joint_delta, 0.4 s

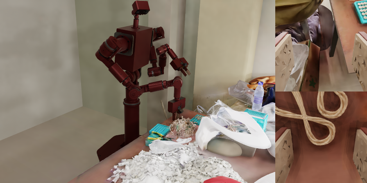R joints 141 -96 -106 -61 8 105 37, 454 -182 20, 0 0 -100, -33 -94 0, 38. L joints 63 105 -37 -121 20 103 -25, 422 137 260, 72 -26 -64, -34 -94 0, 37. Base. Head -34 57. Camera 1001 -1877 863, -42 84 -34, 89 45 0

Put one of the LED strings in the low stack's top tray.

R500500499506500493500499 L500500500500500500500499 E501500
